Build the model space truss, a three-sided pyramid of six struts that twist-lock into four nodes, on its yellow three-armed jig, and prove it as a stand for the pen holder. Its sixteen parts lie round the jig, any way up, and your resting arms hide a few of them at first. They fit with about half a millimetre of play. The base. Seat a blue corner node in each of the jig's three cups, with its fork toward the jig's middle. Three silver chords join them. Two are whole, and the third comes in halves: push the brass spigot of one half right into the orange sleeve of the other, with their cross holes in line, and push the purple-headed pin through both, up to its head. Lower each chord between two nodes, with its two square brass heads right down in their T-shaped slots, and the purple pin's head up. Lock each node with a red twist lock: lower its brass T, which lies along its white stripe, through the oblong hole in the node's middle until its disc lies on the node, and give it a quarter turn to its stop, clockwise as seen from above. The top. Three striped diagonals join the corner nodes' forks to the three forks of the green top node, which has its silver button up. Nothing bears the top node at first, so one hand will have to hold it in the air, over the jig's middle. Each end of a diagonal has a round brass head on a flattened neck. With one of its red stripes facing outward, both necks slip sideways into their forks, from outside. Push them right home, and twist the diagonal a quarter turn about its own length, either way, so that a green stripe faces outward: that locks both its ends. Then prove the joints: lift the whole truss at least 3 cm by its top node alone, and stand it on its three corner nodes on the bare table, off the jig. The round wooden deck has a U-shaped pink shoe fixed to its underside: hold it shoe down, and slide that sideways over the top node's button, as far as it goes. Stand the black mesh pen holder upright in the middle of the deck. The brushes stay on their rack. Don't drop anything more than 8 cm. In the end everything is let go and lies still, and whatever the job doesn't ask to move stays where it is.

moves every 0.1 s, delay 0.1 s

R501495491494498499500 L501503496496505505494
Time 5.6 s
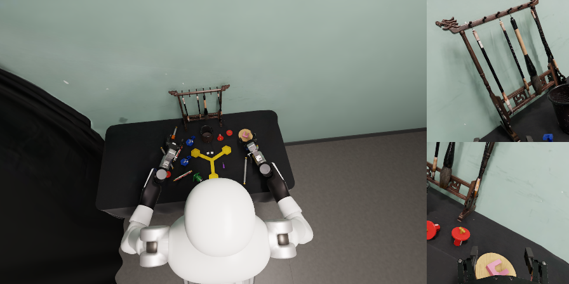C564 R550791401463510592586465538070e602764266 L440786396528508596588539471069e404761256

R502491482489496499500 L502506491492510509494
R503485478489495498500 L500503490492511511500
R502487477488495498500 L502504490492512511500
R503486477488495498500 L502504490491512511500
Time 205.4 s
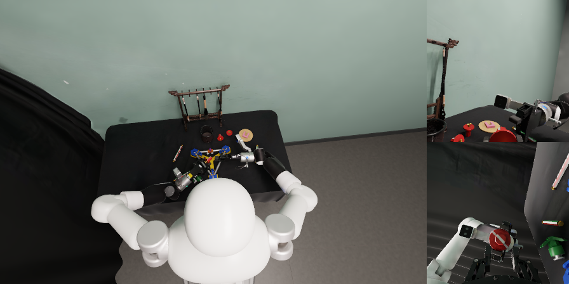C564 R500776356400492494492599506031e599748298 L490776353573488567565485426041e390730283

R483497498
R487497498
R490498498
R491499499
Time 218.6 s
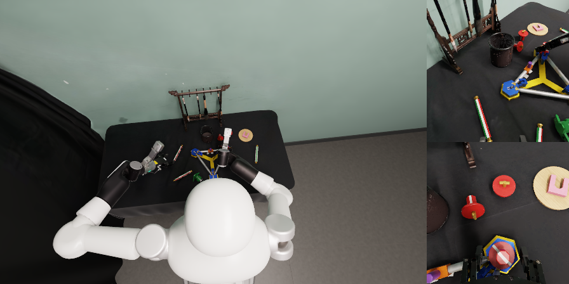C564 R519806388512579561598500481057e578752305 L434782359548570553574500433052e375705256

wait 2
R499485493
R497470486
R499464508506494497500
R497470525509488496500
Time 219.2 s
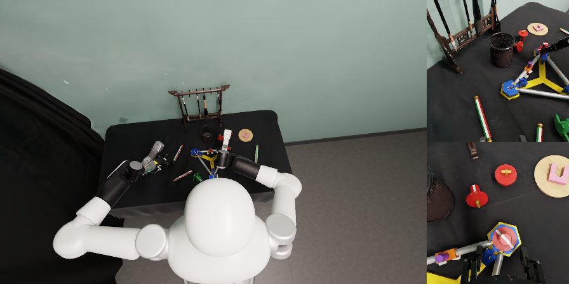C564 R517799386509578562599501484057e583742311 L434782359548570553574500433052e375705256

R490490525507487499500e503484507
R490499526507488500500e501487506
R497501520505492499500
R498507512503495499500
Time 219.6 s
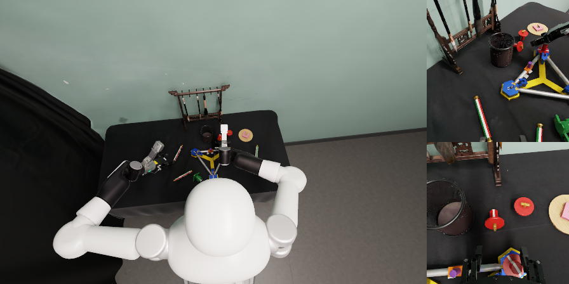C564 R512797394498573568600502501057e584734314 L434782359548570553574500433052e375705256

R498510509502496499500
R498512507501497499500
R498510506501498499500
R498508504501498500500
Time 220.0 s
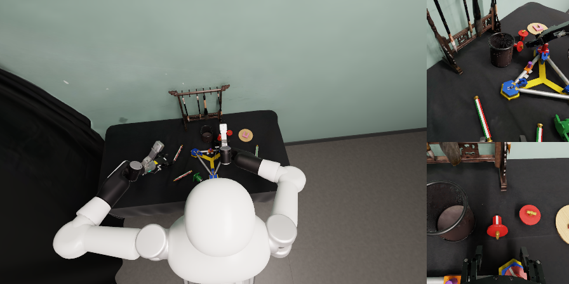C564 R511801398495571570600501506057e583735314 L434782359548570553574500433052e375705256

R498507504501498500500
R499507504501498499500
R498506504
R498506503501498500500
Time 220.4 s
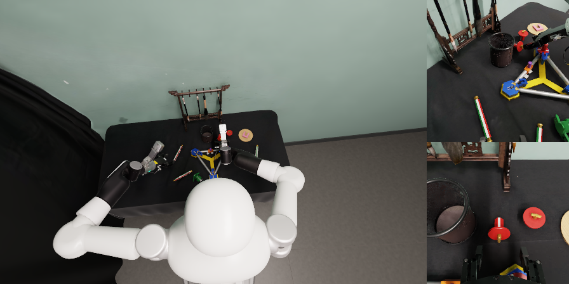C564 R510804399493570571600501509057e583736314 L434782359548570553574500433052e375705256

R499504502
R501503501
hold
hold
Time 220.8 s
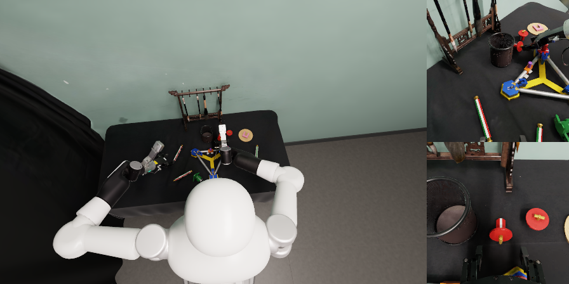C564 R510805400493570571600501509057e582736315 L434782359548570553574500433052e375705256

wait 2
R499507507
R498513513
R499514512
R499509508
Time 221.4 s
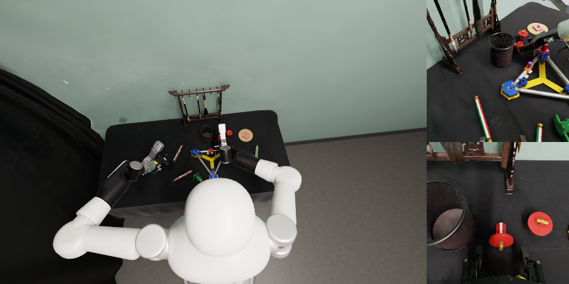C564 R510808404492570571600501509057e579737315 L434782359548570553574500433052e375705256

R500507507
R500507507
R500507506
R499506505
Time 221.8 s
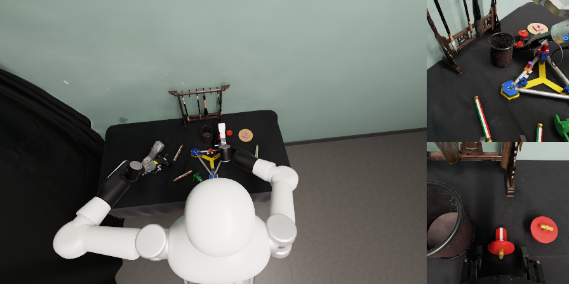C564 R510811406492570571600501509057e576738315 L434782359548570553574500433052e375705256

R499505505
R500505505
R500505504
R500503502
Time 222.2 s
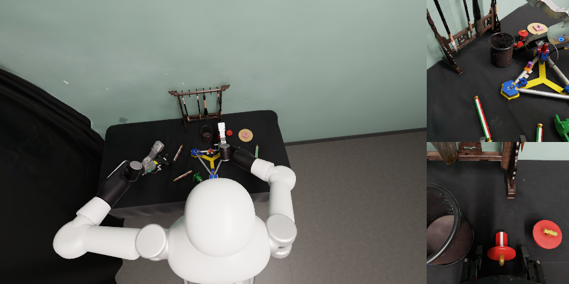C564 R509813408492570571600501509057e574738316 L434782359548570553574500433052e375705256

hold
hold
hold
R500500500500500500460 L510497499495501498480
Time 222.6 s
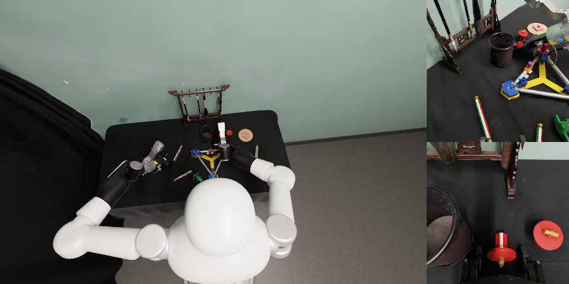C564 R509813409493570571600501509051e573738316 L434782359548571551574499432048e375705258

R500500500500500500460 L519495498491502495480
R500500500500500500460 L522491500490502494487
R500500500500500500460 L521492500490502495500
R499485498501499500460 L520492501491502495500
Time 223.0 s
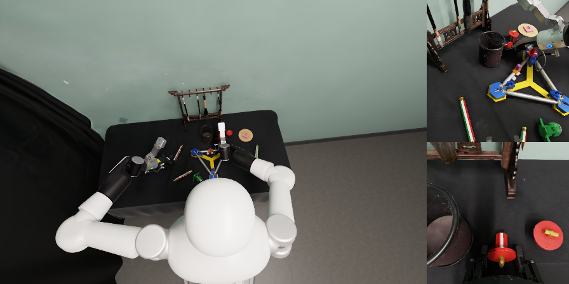C564 R509813408492570571600501510041e575737316 L443780358556573539571482432033e377705263

R499471495502497501460 L518493501492502495500
R499468497503497502490 L513495501494502496500
R498475487507493503490 L515494500493502496500
R494480476511488505490 L519493499490502495500
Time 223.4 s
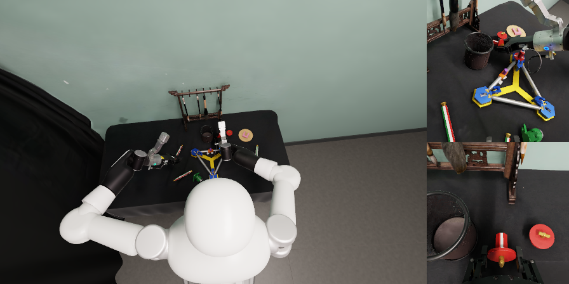C564 R508802406486565575599503516041e582735314 L449778357561573530568471433033e378705269

R497487469511487505490 L522492500490503494500
R498489468511487505490 L522493500490502494500
R496488469511486505490 L522493500490502495500
R497488469511486505490 L522493500490503495500
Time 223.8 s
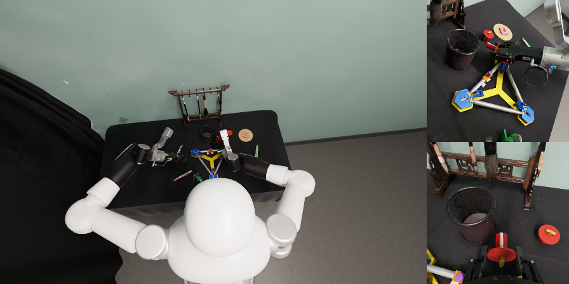C564 R505795392462547580592506540041e597735307 L459775357569571515561453437033e382705278

R497487469511487505490e527503478 L522492500490503494500
R497488469511487505490e524504478 L521493499489502494500e512506519
R497488469511487506490 L521494499489502494500e512507519
R497488469511487505490 L523495499489502494500
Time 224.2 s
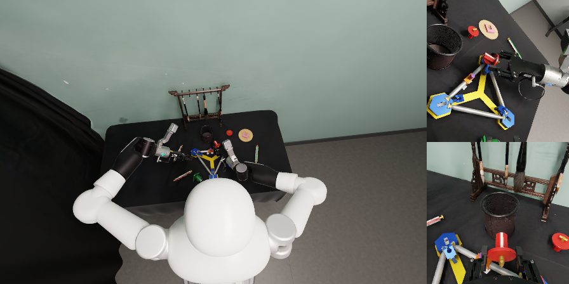C564 R503789379443528577581504559041e607735300 L468772356576565501554438444033e387706287

R497488469510486505490 L522496499490502494500
R496487469511486505490 L522496498490503494500
R498487471511487505490 L521497498489503494500
R496488470511487505490 L522498498489502494500
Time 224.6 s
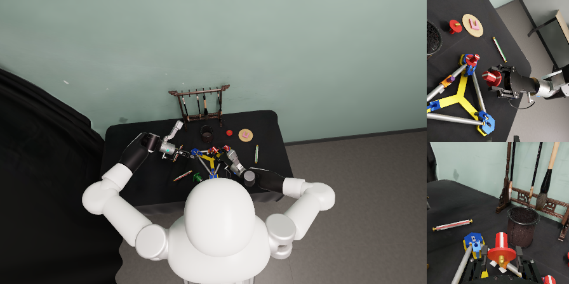C564 R501782366426510566566498575041e612734295 L477769356582556489545425452033e393708294

R497489473510488504490 L520501498490502495500
R499492478508490503490 L517502498491502496500e518498516
R500492484507493503490 L513502499493501497500e516495514
R500497492503497502490 L506501500497501500500
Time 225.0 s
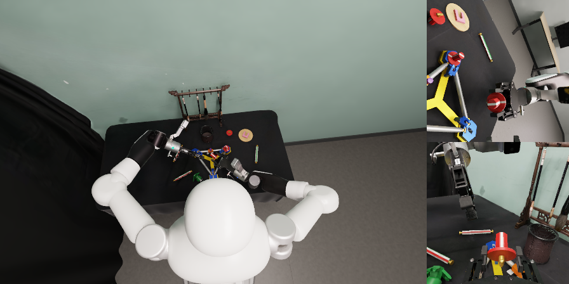C564 R500778358417499556556493582041e614734293 L483770355585550482540417460033e399708300

R500498493503497501490 L505500500497501499500
R499495491504495502490 L506500500496501498500
R500496491503496502490e502503494 L506503499496501499500
R501497493503497501490e502504494 L505503499497500499500
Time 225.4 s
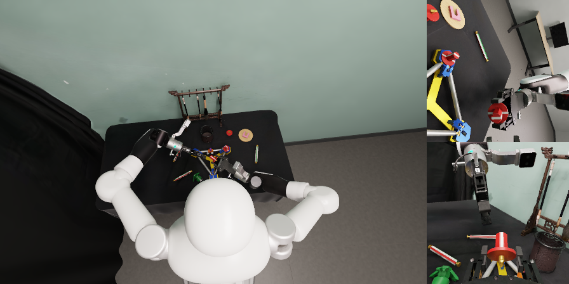C564 R499777354414495551551490586041e614735292 L486769355586547478537415463033e402708303

R501496495503498501490 L505502499497500499500e507494505
R500496496503498501490 L504501499497500499500e508493506
R500496495502497502490 L504501500498501500500
R500496495502497501490 L504500500
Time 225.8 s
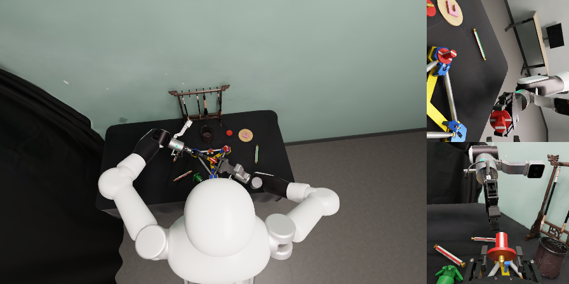C564 R499776351412491547547487587041e615735291 L488769355586545476536413466033e404707305

R500498498 L502501499
hold
hold
hold
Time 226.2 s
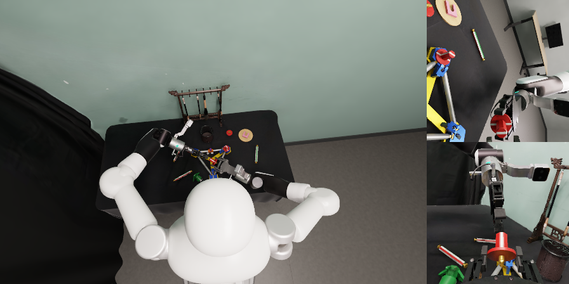C564 R499775351412491546547487587041e615735291 L488770355586545476536413467033e405707305

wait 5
L507503498
L512506496501501499500
L514505495
L510503497
L508502497
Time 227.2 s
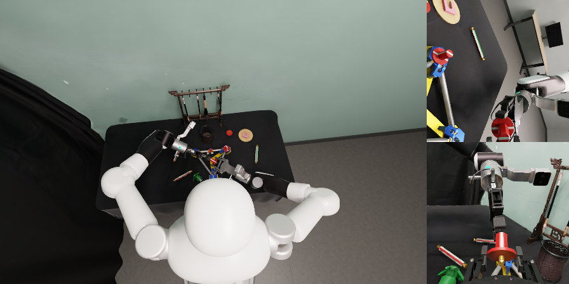C564 R499775351412491546547487587041e615735291 L492772353586544476535413466033e406708306

L508503498
L508503498e505494504
L508502498e506492504
L506503498
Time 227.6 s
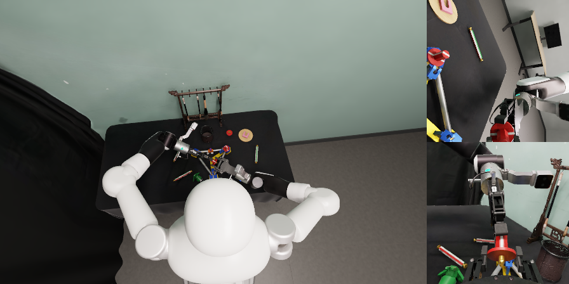C564 R499775351412491546547487587041e615735291 L495773353587544476535413466033e407708306

L506502498
L504501499
L502500499
hold
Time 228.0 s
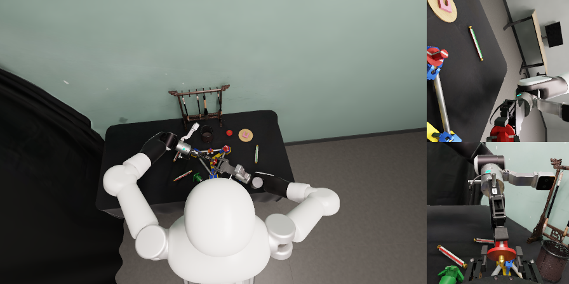C564 R499775351412491546547487587041e615735291 L496774352586544476535413466033e408707307

hold
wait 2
L500500501500500500468
L500500500500500500468
L500500500500500500480
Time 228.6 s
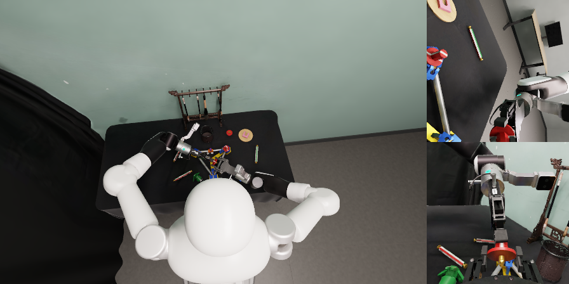C564 R499775351412491546547487587041e615735291 L496774352586544475535413466017e408707307

L500500500500500500483
L500500500500500500483
L500500500500500500483
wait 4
R500500500500500500517
R500500500500500500517
R500500500500500500515
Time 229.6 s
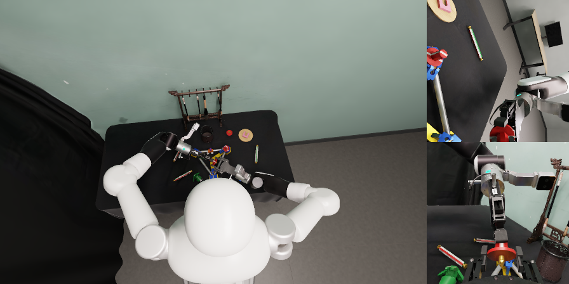C564 R499775351412491546547487587054e615735291 L496774352586544475535413466017e408707307

hold
hold
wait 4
R512495493
R524489486
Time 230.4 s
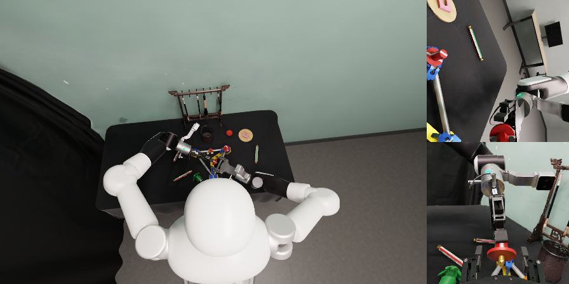C564 R500774350412490546547487588057e616734289 L496774352586544475535413466017e408707307

R526491487
R520501506494506496500
R517510523488510493500
R514511530488511493500 L493501508503499508490
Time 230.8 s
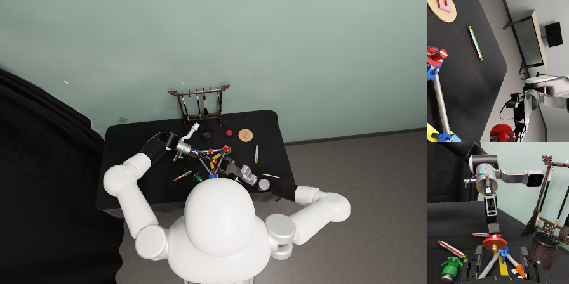C564 R510776354416503555554493584057e621729285 L496775353585547476537414465017e408705307

R511510532489510493500 L486501515506498515490e501476501
R505505520493506495500 L490495512505498509490e502478501
R505505521494506495500 L489498511504499510490
R508511528490509494500 L485502514505498515490
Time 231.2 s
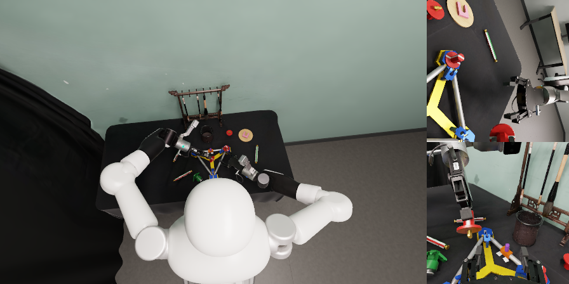C564 R513780362423516562562498578057e622727286 L491775357578560481551423462017e409700307

R505505521493507496500 L491497512505499510490
R506506522493507495500 L491498511504499510490
R509512528489509493500 L485504514505498515490e510478502
R505505522494506496500e495504506 L491500510504499510490e510480502
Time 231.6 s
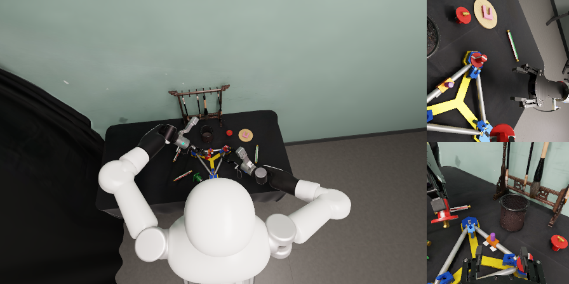C564 R516785372433533567571503570057e620726289 L486776363565575488565436459017e410694308

R505505523494506496500e494505507 L490503511505499511490
R510515527489509493500 L485510515506498516490
R506506521494507495500 L491505510504499510490
R505504523494507496500 L491508510504499510490
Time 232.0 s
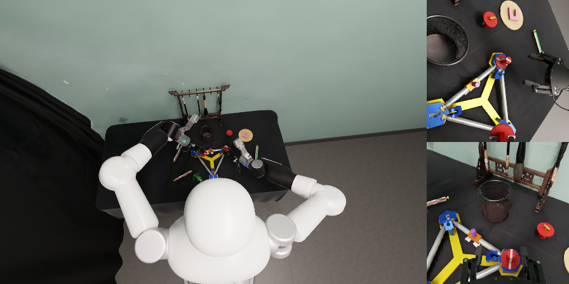C564 R519788382444546569579504561057e616727294 L480779368550586495577452457017e415688309

R509513528489509494500 L484516516506498515490
R505505523493506496500 L491510512504499510490
R505505523493506495500 L490513512504499510490
R510512529489510493500 L484522517506497515490
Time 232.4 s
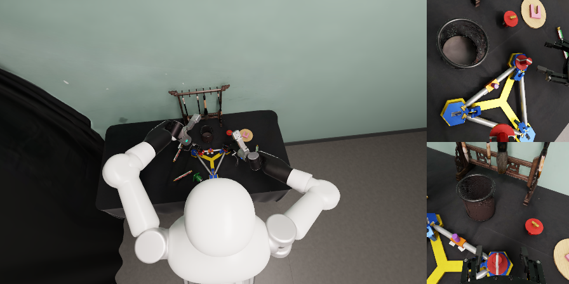C564 R522793390455558567585505553057e611727299 L475784373536593501584468456017e419688311

R504504523494507496500 L491516510503498511490
R503504521495506496500 L491516508503499510490e506513505
R508511522491508494500 L487519513505498512490e505516505
R505506523493507495500 L492519509503499509490
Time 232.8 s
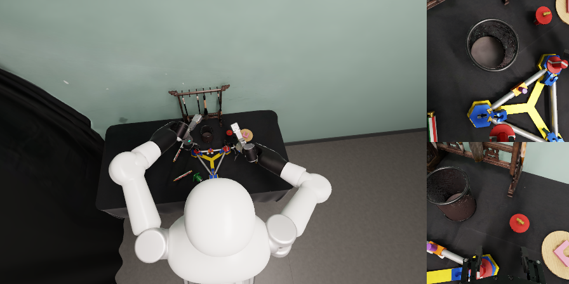C564 R525797399467569564590503543057e604727306 L469792378518598508590487458017e423690313

R503504519495505497500 L496515507502499507490
R504504515495504497500 L496514506502499505490
R503503512496504497500 L496513504501500504490e501513502
R502502510497503498500e489504506 L495510503501500503490e499513501
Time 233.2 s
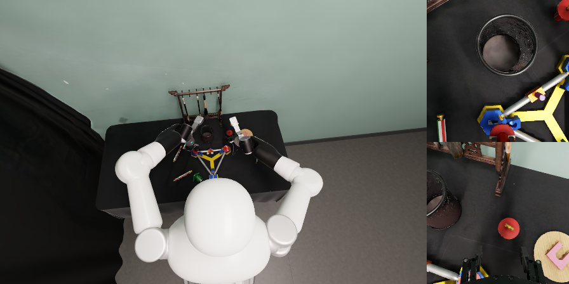C564 R526798406476575561593501536057e597727311 L467798380509599510591496458017e426695315

R502503507498502499500e491505504 L500508502501499501490
R502504506498502499500 L498506503
R502505505497502499500 L499506503501500502490
R502503506497503499500 L498507503
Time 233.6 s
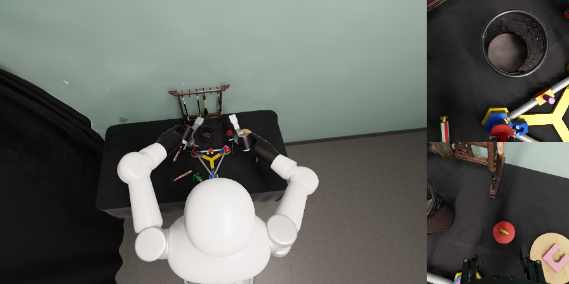C564 R527800408478578559594500534057e594728313 L467800381508599512591498459017e426697315

R502502507498502499500 L498507502501500502490
R500501504 L498504501
hold
hold
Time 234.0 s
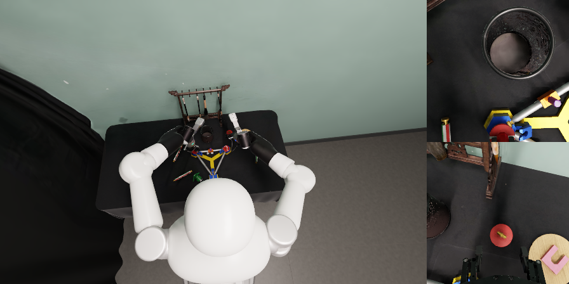C564 R527800410480579558595500533057e592728314 L467802381506599513591500459017e427698315

hold
L499502501
L499504501499500500490
L500505500
L500505500
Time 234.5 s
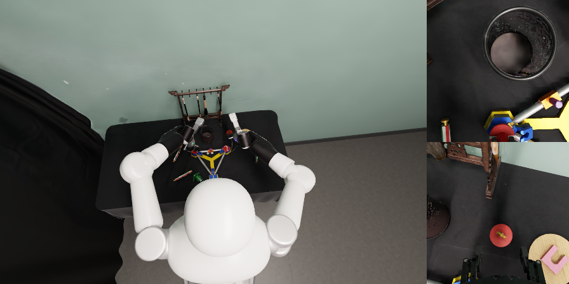C564 R527800410480579558595500532057e592728314 L466803382506599512591499459017e428699316

L500505500
L499505500
L500503500
hold
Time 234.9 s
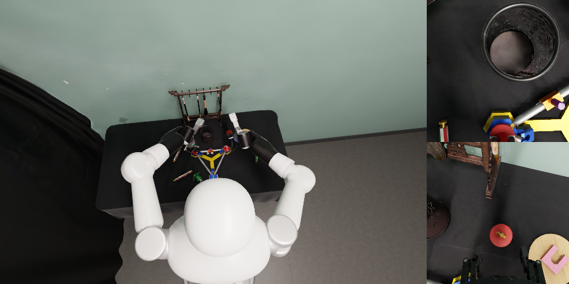C564 R527800410480579558595500532057e592728314 L466805382506599512591499459017e428700316

hold
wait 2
L499502500
L500503500
L500504499
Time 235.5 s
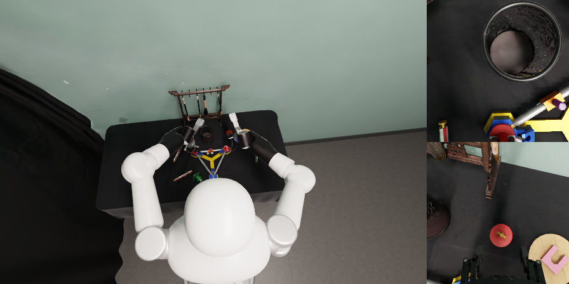C564 R527800410480579558595500532057e592728314 L466805382506599512591499459018e428701316

L500505499
L500504500
L500502500
hold
